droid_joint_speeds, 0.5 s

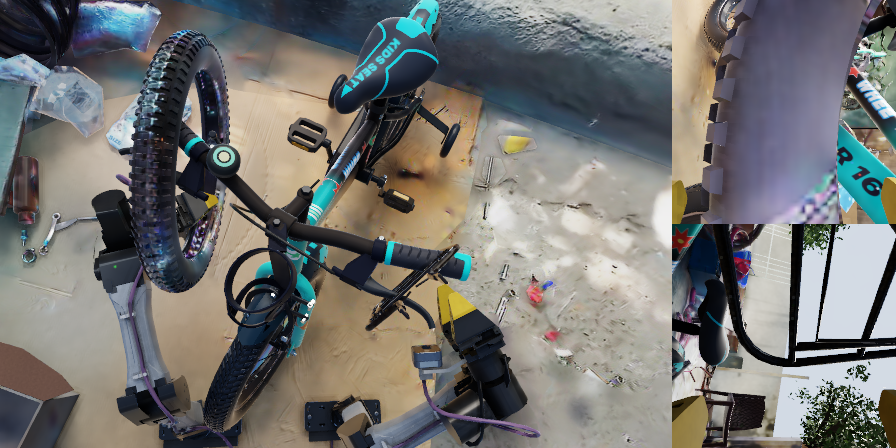R joints -61 82 101 75 -81 -13, 233 -267 621, 86 48 16, -28 18 94, 80. L joints 14 105 109 -44 72 -47, 450 130 376, 47 -86 -20, 1 -22 97, 92. Camera 156 -3 1309, 27 -13 -95, -3 -99 13

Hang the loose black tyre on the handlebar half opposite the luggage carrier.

[0.00, -0.01, -0.01, -0.03, 0.00, -0.01, 0.14, 0.07, 0.10, 0.18, -0.27, 0.06, 0.19, 0.00]
